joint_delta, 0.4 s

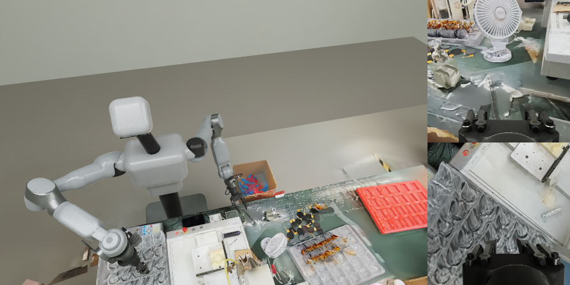R joints 67 49 -94 101 31 -12 -69, 482 -114 362, 13 15 -98, 77 61 20, 38. L joints 131 -64 -50 -110 -40 -10 -8, 179 476 41, 80 27 -54, 32 -95 -1, 53. Camera 775 141 1547, -63 14 -77, 22 98 0

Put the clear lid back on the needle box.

R500500500500500500500502 L606619422370434772523532
